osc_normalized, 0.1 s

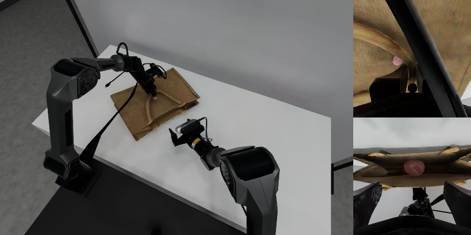R 345 59 97, 51 76 -41, -83 56 1, 87. L 471 264 87, 24 -18 -95, 56 83 -1, 13. Camera 12 -77 779, 46 21 -86, 42 -91 0

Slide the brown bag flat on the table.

[0.000, 0.000, 0.000, 0.000, 0.000, 0.000, -0.77, 0.001, 0.001, 0.002, -0.001, -0.003, 0.003, 0.08]
